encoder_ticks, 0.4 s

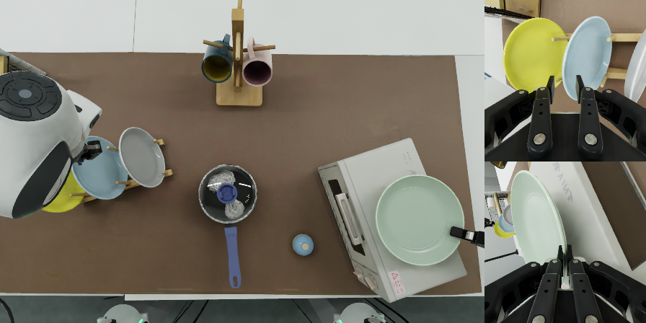R joints 11 -39 -49 -143 26 104 -16, 360 -495 254, 27 76 -60, -20 -56 -80, 7. L joints -15 0 -4 -102 23 90 -34, 522 392 260, -13 42 -90, 26 -86 -43, 32. Camera 451 0 864, 12 -1 -99, 0 -100 1
2174,1602,1496,424,2343,3237,1865,7,1879,2054,2004,887,2305,3076,1662,32

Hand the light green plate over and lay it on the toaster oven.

2174,1599,1496,422,2343,3237,1865,0,1879,2047,2004,876,2308,3081,1665,32
